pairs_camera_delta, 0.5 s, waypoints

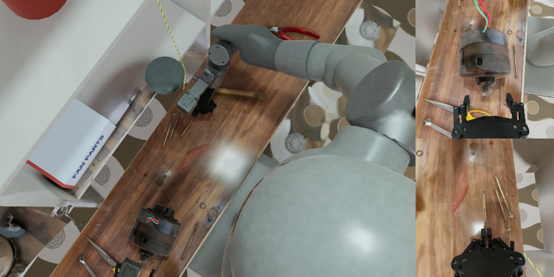R -34 -78 1219, -31 60 74, -83 -55 10, 3. L -186 350 1075, 22 -38 90, 93 37 -7, 70. Camera 1238, 0 -17 -98

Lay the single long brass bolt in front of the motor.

R: position x=+28 y=+174 z=-30 rotation rx=-0.1 ry=-1.0 rz=-3.5 grip=-3 | L: position x=+0 y=+0 z=+0
